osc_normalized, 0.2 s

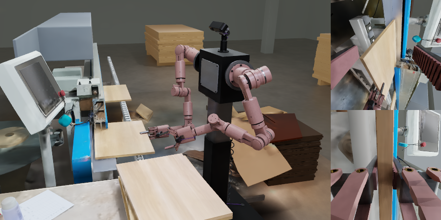R 416 -213 31, 100 2 1, -1 0 100, 15. L 397 140 132, 82 -44 -37, 33 -17 93, 80. Camera 935 1679 923, -32 -88 -34, -94 34 0

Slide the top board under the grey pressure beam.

[-0.012, -0.084, -0.018, -0.002, -0.006, 0.008, 1.00, 0.000, 0.000, 0.000, 0.000, 0.000, 0.000, -1.00]
